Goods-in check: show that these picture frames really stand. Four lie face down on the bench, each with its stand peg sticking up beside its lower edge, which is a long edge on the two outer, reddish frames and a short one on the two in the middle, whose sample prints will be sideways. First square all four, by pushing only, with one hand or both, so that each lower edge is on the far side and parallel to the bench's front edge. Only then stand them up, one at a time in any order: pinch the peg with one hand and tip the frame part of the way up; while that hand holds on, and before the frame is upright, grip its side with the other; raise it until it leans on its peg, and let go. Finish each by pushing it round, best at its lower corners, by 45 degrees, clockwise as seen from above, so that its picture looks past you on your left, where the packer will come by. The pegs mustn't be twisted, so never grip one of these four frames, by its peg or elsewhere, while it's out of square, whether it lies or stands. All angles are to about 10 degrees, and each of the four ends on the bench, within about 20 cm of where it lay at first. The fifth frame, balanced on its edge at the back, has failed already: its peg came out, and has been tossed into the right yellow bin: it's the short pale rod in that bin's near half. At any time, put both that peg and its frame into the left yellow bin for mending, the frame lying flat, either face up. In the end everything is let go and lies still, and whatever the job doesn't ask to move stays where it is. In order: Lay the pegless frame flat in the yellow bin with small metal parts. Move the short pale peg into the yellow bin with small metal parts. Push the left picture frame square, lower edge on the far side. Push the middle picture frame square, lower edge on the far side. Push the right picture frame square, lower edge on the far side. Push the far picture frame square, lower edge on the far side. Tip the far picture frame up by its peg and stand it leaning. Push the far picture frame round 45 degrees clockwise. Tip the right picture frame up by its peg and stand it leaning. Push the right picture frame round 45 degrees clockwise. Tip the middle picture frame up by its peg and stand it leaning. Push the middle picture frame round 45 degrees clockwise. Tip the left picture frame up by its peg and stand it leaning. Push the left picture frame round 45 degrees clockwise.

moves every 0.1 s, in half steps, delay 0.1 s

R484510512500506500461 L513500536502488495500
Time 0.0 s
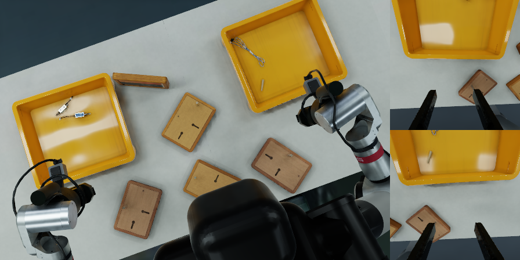C587 R587787277500600503595499530063e618740223 L412782218499599510593497536062e424741153

R469520524498512501461 L525500570504474489500
R454528533498516501475e483498548 L535498601506466486500e480504578
R449532540498520501494e483494557 L542498615508462485500e488504590
R449532542497520499500 L543498621510462484500
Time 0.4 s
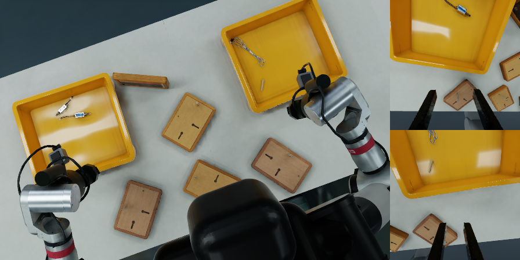C587 R580792283500600502598500519025e615741229 L417783234505599514583488555062e423742165

R448532543500520500500 L546498622509460482500
R443534543500520500500e464500551 L547498624509460482500e509498591
R445534542498520501500e466492554 L547498624509460482500e506488586
R449532542498518501500 L541500618507460483500
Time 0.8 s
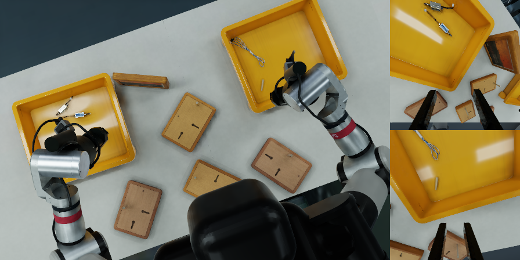C587 R569799292500600501600500503025e607743240 L427783259511597523559475577062e425744185

R447532541498520501500 L545498620507460483500
R449534538498518501500 L548498621507460483500
R455536535498516501500e456494537 L548498621509460482500e537482580
R467544523500512500500e469494528 L546504613507462483500e538478573
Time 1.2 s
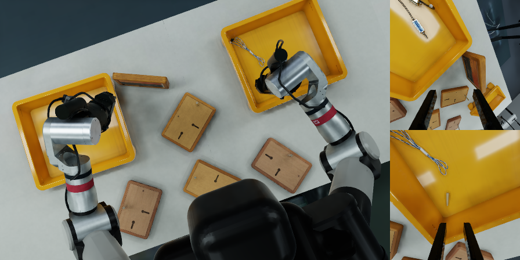C587 R557807301499600500599501486025e596743248 L437783288515593534524463590062e434742204

R481546516499506498500 L541508607506464486500
R493542503 L533522573505480491500
R496534502 L519534540501494497500
R499520498 L505526515
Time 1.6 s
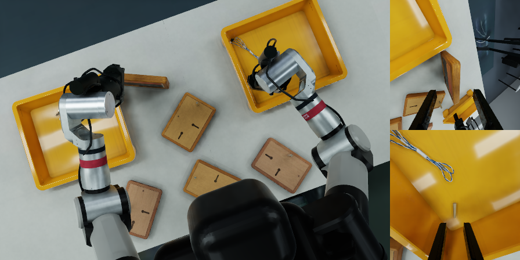C587 R555815303500600500599500484025e591743251 L442788303515591539506459591062e440738214

R499506498 L504504505
hold
hold
hold
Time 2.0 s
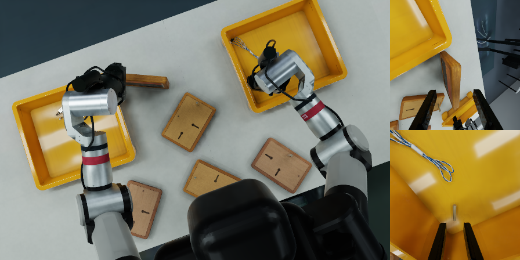C587 R555816303500600499599500484025e591744250 L443788304515591539506459591062e441738215

hold
R503514496501496502500 L507520510
R506528495503492501500 L516542519
R509530491 L518546518500502500491
R504522494 L511540517500502500491
R501514497 L504526500500500500460
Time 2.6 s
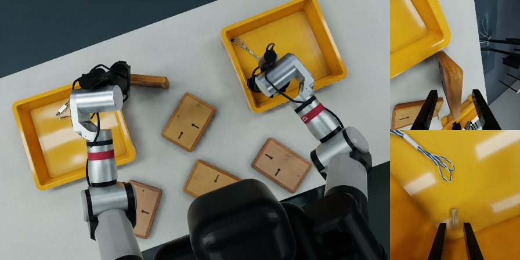C587 R555821303500600501599501487025e591744249 L445796307515591540507459591057e444738217

R501508497 L502512481500500500460
R502504499498500501476 L499510474500500500460
R500502500500500500476 L495510471497500499473
R499502498500502500489 L495512471497498499473
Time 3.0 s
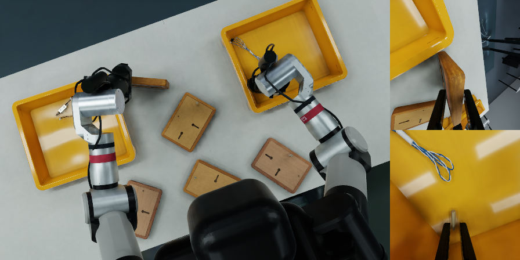C587 R556822303500600500599500487008e591744249 L445797305515590541507458590027e444740215

L496512473497498499474
R501462497 L506476475
R499420498 L516440479
R467404487499494512496 L504406476505498502479
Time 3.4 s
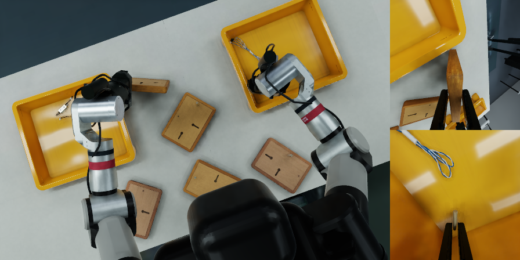C587 R555817302500600500599500487005e592744249 L446795299516591538506460592021e442742211

R435408463498490523496 L485398460505494502479
R409434442498488532496 L442440439507486501479
R394460433496486538496 L411482430512482501490
R386470426495484540496e499516474 L393510416507480501490
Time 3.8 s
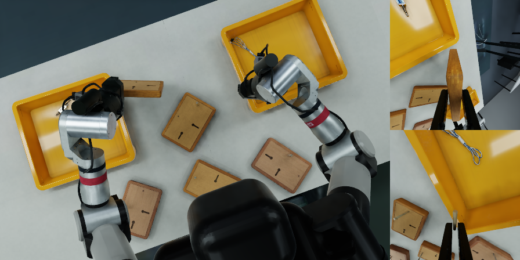C587 R540801293481598497598518495005e594745247 L440779290512589544501456590021e437745202

R386468429497484539496e497516475 L397506421510480502490
R389470427496484538496 L395504422510480502490e467506405
R386470426495484540496 L397504421509480500490e473502408
R388470425495484540496 L395504422510480502490
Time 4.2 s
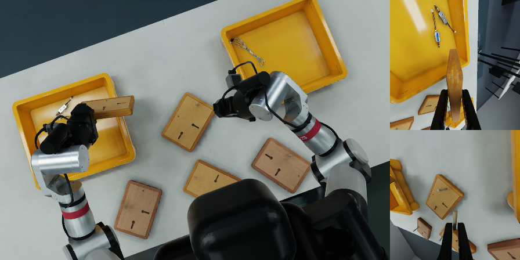C587 R516794278454588490588547505005e592749241 L418780273505586551488450586021e431748183

R387468423495484540496 L397506421510480502490
R386468424495484540496 L400510422510482502490
R386468426494484538496 L403512425510482502490
R388470425494484538496 L424534435510486502490
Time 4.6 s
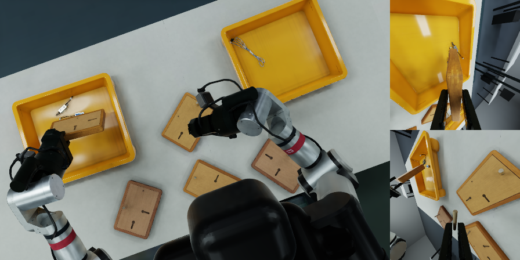C587 R491787262432570481569571513005e584754233 L398782258497582557478444580021e429748167

R388468425494484538496 L444552445512492503490
R407474436493488532496 L472558460512494501490
R425480452494490525496e478498509 L482552473510496502490
R462490476497494512496e496494520 L495528489
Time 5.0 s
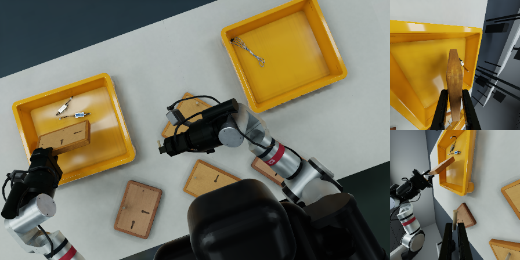C587 R470781248418549471547587516005e574757228 L388792248491577563476437573021e433749158

R493500495 L497508493
L498496501
L498496501
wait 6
L501514497505500502490
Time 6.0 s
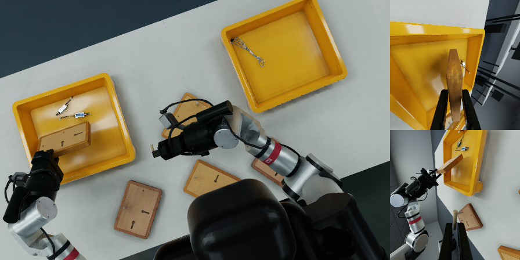C587 R467780246417547469544588516005e574756230 L387794247491576565475435572021e436750156

L503530492513500505490
L506544484514498502490
L506544484514498502490
L504534489511498504490
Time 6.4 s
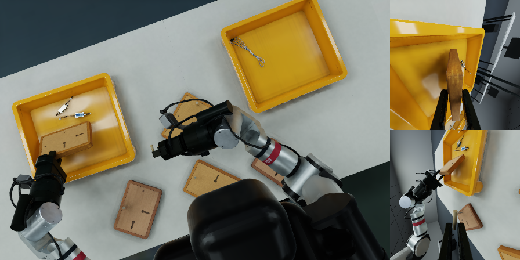C587 R467780246417547469544588516005e574756230 L387799246489569572478428566021e440752154

L504528489507498501490
L503514496504500500540
L503508496502500499540
L504504498500500500534
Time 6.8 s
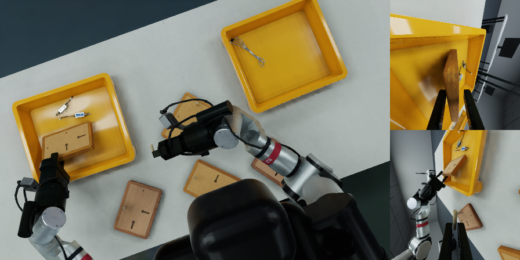C587 R467780246417547469544588516005e574756230 L388803244487564576480424561048e443753153

L503506496499500498514
L502510499491500495500
L502514499484500494500
L500514504479502494500
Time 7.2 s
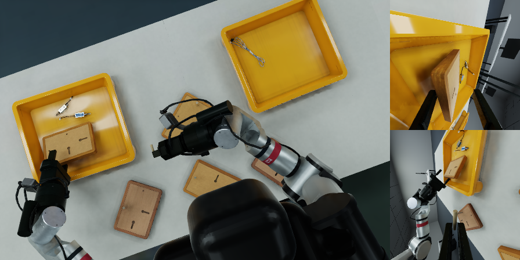C587 R467780246417547469544588516005e574756230 L388805243488568572477427565062e442753154

L502518504474502493500
L500518504474502493500
L502516504477502493500
L502508499481500494500
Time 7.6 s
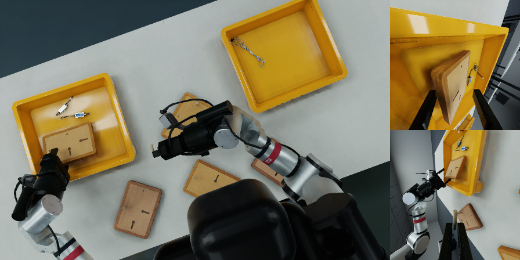C587 R467780246417547469544588516005e574756230 L388809243493580559474441577062e437751158

L500502496487500495500
L499488489493500499500
L502474486
L506442479500504500500
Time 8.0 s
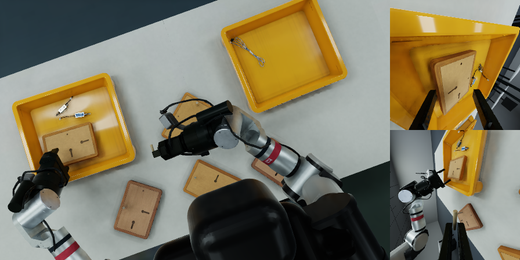C587 R467780246417547469544588516005e574756230 L388806242495585553472448581062e434749159

L509418478502506499500
L553422494514534497468
L601440507525562492468
L617456508529570491481
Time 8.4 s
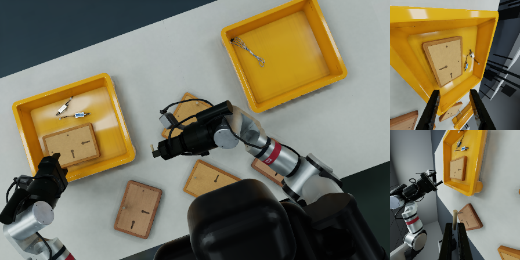C587 R467780246417547469544588516005e574756230 L397792241508580559487442580042e432747154

L615462513531570490500
L618466514530570488500
L619466516531572490500
L619464516531572490500
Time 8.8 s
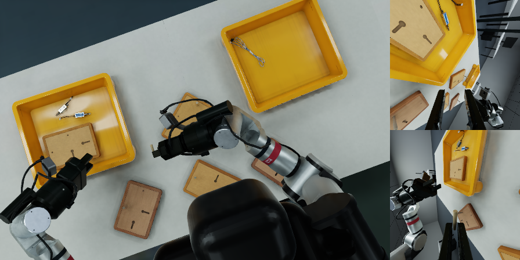C587 R467780246417547469544588516005e574756230 L423783243547563562522424562031e432747154

L619464516529572491500
L620468518529570491500
L619470520529566491500
L592490520516540492500
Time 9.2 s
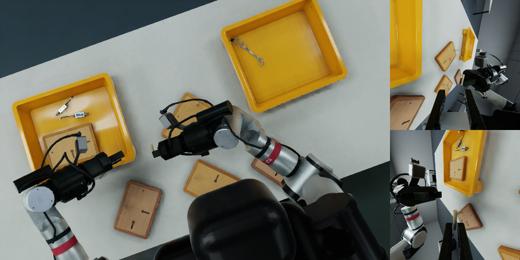C587 R467780246417547469544588516005e574756230 L448776247578548540540412526031e430748164

L565508520505516497500e501502520
L533512508e494496501
L510504497
hold
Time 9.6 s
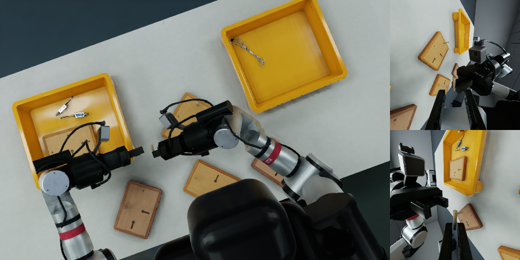C587 R467780246417547469544588516005e574756230 L459776250584544532541410516031e431749169

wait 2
L517512503499502498500
L531522509
L537524513500502500493
Re518492524 L536518514500502500493
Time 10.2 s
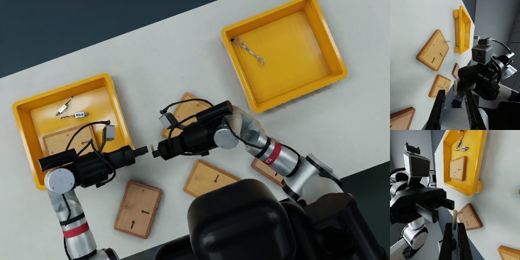C587 R467780246417547469544588516005e574756231 L463779250584544531541410516029e432750170

Re521490530 L522510509500500500472
L509502505500500500475
L502500504500500500490
L501502502500500500494
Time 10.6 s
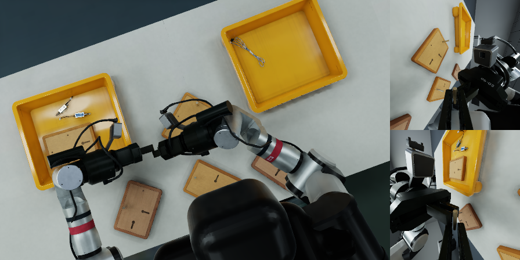C587 R467781246418547469544588517005e576755233 L467781252584544531541410515006e434751171

L501502502500500500494e493496499
L501502502500500500494e492496497
R499498498500500500518
R499498498500500500518
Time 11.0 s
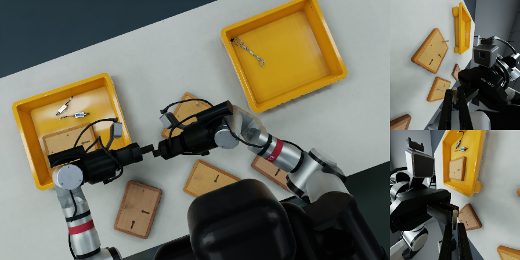C587 R467781246417547469544588516007e577755234 L467781252585544531541410515006e433751171

R511492504500500500513 L472494493498500505494
R526488512e532490520 L445486487495500509494
R534488515e538488519 L418518495486500540494
R533488513 L410556506477502567494
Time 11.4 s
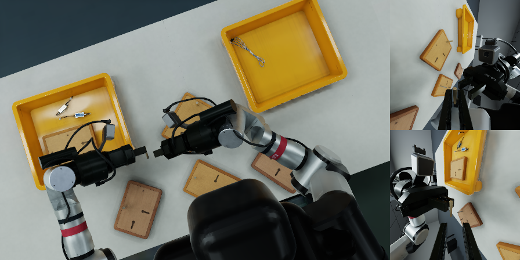C587 R470778247417546468544589516022e579754236 L459782250580552529548415519006e429748171

R517500503509494500478 L410564512476504574494
R505514496516488501478 L413566513476504574494
R498524487522482500491 L416568514475506577494
R496528487527480500500 L416568514474506575494
